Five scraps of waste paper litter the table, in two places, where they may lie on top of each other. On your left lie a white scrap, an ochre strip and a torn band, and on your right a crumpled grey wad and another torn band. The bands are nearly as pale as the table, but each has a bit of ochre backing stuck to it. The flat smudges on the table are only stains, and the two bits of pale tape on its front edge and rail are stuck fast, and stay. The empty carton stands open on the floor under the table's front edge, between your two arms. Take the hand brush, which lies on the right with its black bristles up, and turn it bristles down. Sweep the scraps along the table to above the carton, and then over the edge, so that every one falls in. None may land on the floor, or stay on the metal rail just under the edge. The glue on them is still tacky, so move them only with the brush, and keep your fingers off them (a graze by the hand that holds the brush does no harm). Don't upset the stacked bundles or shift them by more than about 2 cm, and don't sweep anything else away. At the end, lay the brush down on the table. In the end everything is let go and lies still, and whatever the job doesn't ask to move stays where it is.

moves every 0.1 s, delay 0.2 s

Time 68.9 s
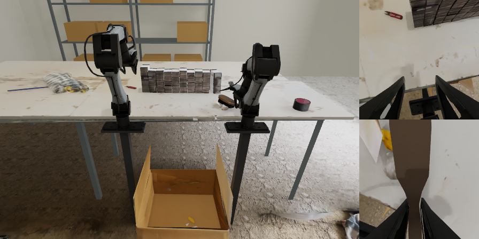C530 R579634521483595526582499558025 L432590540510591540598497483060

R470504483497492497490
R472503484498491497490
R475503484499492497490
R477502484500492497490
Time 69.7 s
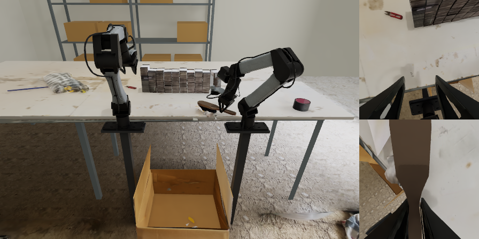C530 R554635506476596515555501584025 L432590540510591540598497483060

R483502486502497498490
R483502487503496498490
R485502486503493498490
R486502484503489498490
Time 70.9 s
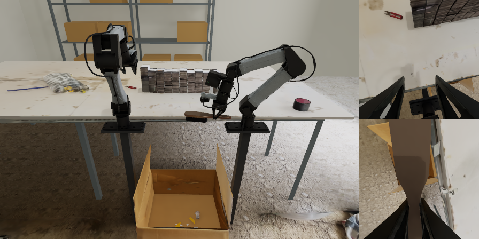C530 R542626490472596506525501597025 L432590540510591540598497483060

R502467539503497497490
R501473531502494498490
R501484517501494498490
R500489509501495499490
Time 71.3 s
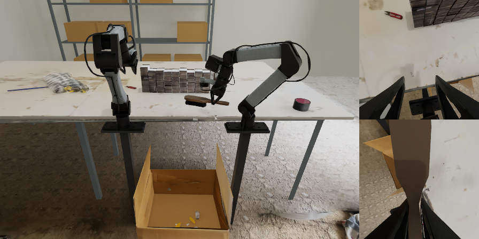C530 R543617501474596508529499596025 L432590540510591540598497483060

R499494504502496499490
R498495504
R497495505
R497495506
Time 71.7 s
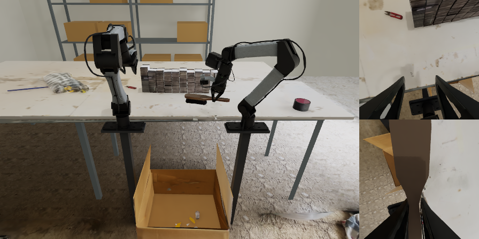C530 R544615502475597507525500597025 L432590540510591540598497483060

R497495506
R498497505
R499499504
R500500503
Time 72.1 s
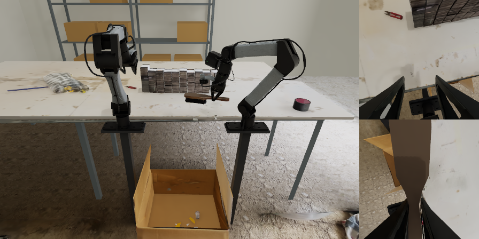C530 R543614503474596507524499597025 L432590540510591540598497483060

R500500503
R500500502
hold
hold
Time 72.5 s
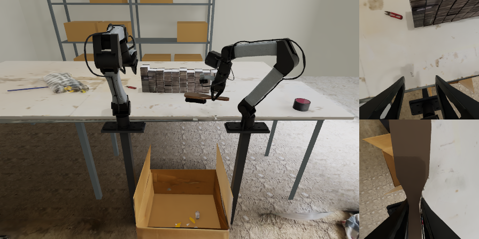C530 R543614503475596508524498597025 L432590540510591540598497483060

hold
hold
hold
R497502509499505501490
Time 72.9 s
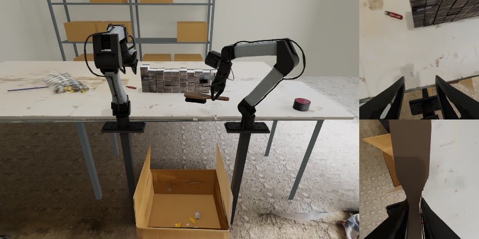C530 R543614503474596509524498597025 L432590540510591540598497483060

R495504518499510500490
R491508532499518500490
R487509542500523501490
R486510549501527502490
R485510552502529502490
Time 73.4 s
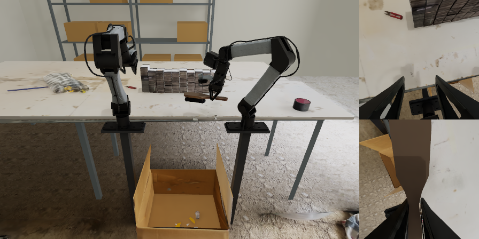C530 R541617511478597510536499593025 L432590540510591540598497483060

R485514553502530502490
R485518553502531502490
R489526541502525502490
R492532529503519502490
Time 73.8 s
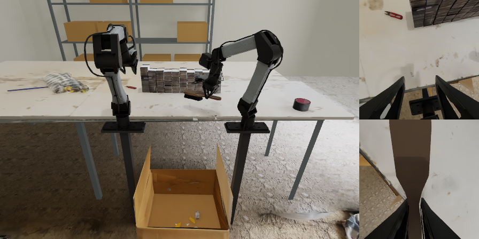C530 R537622526482597515560499580025 L432590540510591540598497483060

R495531516503511502490
R500532507501507501490
R503526502500505500490
R503520501500504500490
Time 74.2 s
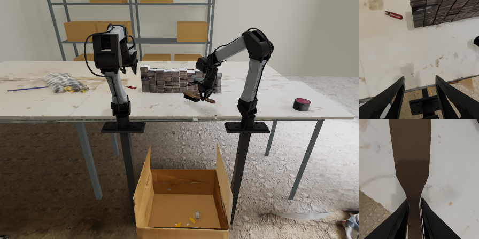C530 R534631533482596519570499571025 L432590540510591540598497483060

R503513500500503500490
R504510499500503499490
R505509497499503498490
R507509496498503498490
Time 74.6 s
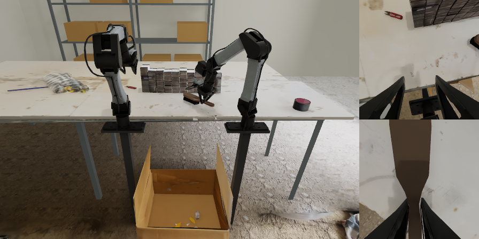C530 R533633534481596521571499571025 L432590540510591540598497483060

R507510495498502498490
R507510495498502498490
R506508496498502498490
R504504498
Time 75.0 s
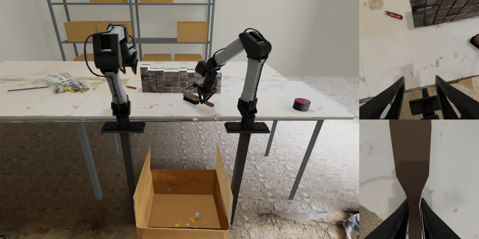C530 R534635534481596521571499570025 L432590540510591540598497483060

R502501500
hold
R501501500500500500540
R501500499500500500540
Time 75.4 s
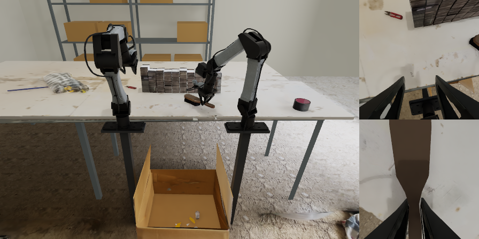C530 R535636534483596520572498569025 L432590540510591540598497483060

R500500499500500500534
R502501498499500499505
R502501497
R502501497
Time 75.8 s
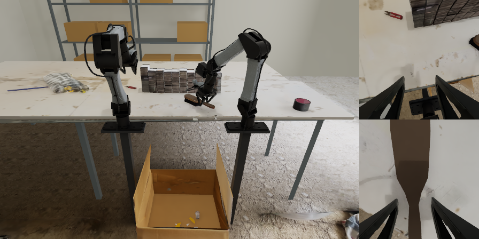C530 R534635534482596521572498569065 L432590540510591540598497483060

R502501498
R502501498
R503488496
R505475494
R509452493
R511431496
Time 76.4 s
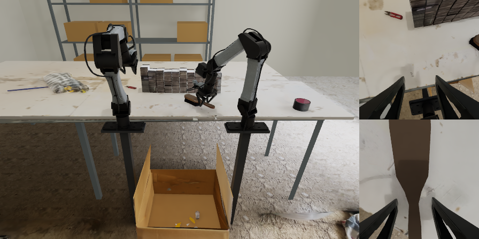C530 R536635532484597519572498569065 L432590540510591540598497483060

R517422501
R526425501
R530439499497498498500
R529448497496496497500
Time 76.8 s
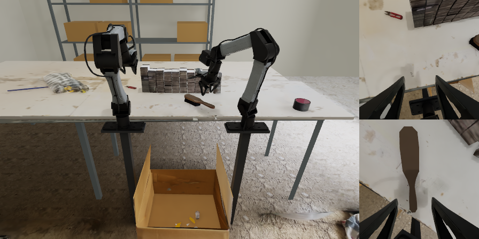C530 R540612535482595525575497566065 L432590540510591540598497483060

R521461494496495498500
R514469493496494499500
R506482492497494500500
R501489494498495501500
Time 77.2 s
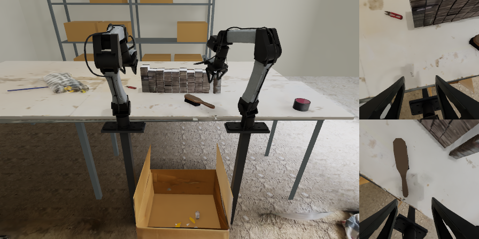C530 R548599536485596523575496565065 L432590540510591540598497483060

R498493496499496502500
R496493498500497502500
R496493500500497503500
R496493501501497503500
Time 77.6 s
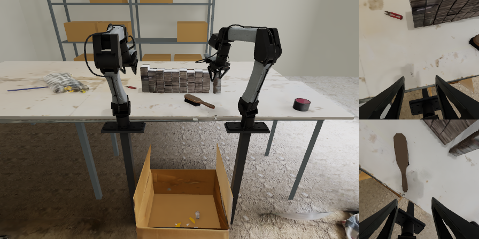C530 R550598535486597520574497567065 L432590540510591540598497483060

R496493501501498503500
R497495501
R498497500
hold
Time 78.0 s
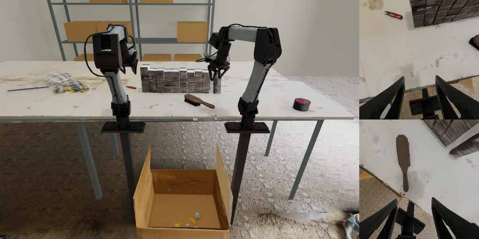C530 R549597535483596520573498569065 L432590540510591540598497483060

hold
hold
hold
hold
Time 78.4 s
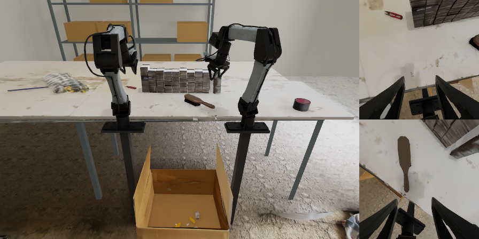C530 R548597535483596520573499569065 L432590540510591540598497483060

hold
hold
hold
hold
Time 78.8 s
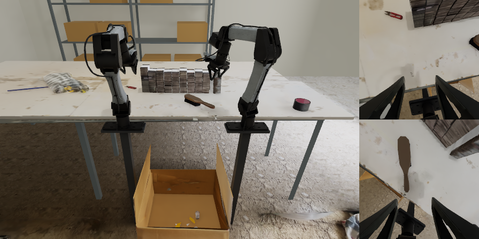C530 R548596535483596520573499569065 L432590540510591540598497483060

hold
hold
hold
hold
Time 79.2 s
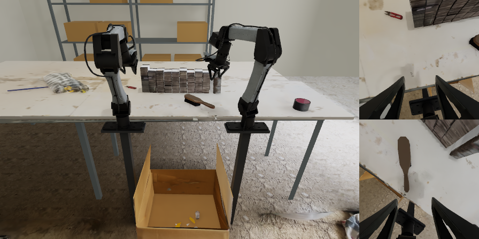C530 R549596535483596520573499569065 L432590540510591540598497483060

done
